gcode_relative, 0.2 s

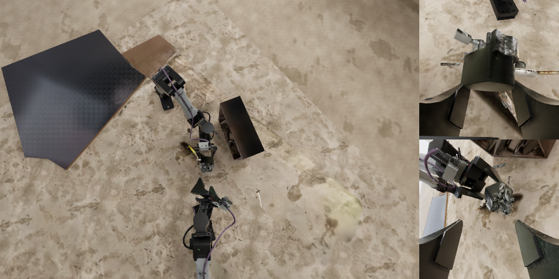R 81 -205 203, 53 78 -34, 41 -58 -70, 87. L 119 -75 83, -24 -93 -27, -97 24 6, 65. Camera 106 -180 1070, 7 20 -98, 95 -32 0

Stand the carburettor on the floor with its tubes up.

T1 G91 G1 X-8.5 Y13.7 Z-6.7 A3.9 B2.2 C1.9 S87.0
T2 G91 G1 X-3.7 Y12.0 Z11.9 A-2.7 B0.9 C1.1 S24.7
